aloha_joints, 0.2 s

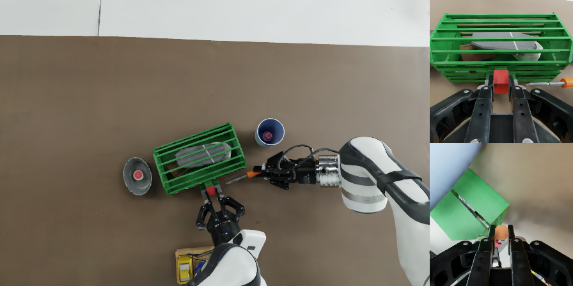R joints 7 18 -3 -130 82 112 -13, 495 -147 48, 0 92 -39, -68 -29 -68, 19. L joints -39 14 -27 -123 71 118 -129, 426 -12 86, 73 27 -63, 35 -94 0, 22. Camera 449 0 875, 16 -2 -99, 2 -100 2
[-0.687, 0.251, -0.468, -2.143, 1.244, 2.055, -2.255, 0.25, 0.126, 0.313, -0.060, -2.275, 1.431, 1.955, -0.232, 0.21]

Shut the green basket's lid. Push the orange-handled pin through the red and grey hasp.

[-0.687, 0.251, -0.468, -2.143, 1.244, 2.055, -2.255, 0.00, 0.126, 0.313, -0.060, -2.275, 1.431, 1.955, -0.232, 0.00]
